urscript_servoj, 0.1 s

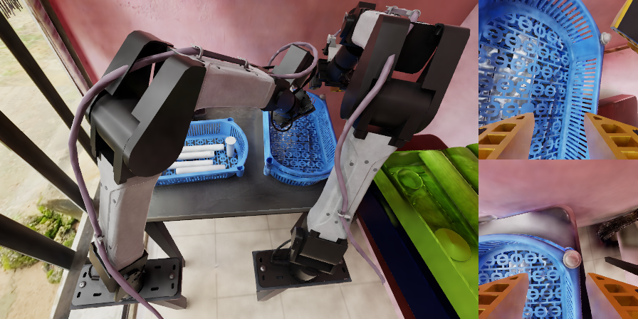R joints -21 116 102 -49 -5 -9, 470 -343 108, 46 -7 -88, -17 -98 -1, 49. L joints -49 117 89 -15 1 -61, 368 -236 93, 48 -55 -68, 2 -77 64, 42. Camera -88 -10 494, 60 -9 -80, -9 -99 5
servoj([-0.3630, 2.0171, 1.7755, -0.8569, -0.0910, -0.1587]) # right
rq_move(121) # right
servoj([-0.8516, 2.0338, 1.5463, -0.2637, 0.0156, -1.0584]) # left
rq_move(141) # left

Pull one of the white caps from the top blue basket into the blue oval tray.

servoj([-0.3778, 2.0178, 1.8061, -0.8535, -0.0573, -0.1137]) # right
rq_move(122) # right
servoj([-0.8694, 2.0560, 1.5923, -0.2570, 0.0118, -1.0526]) # left
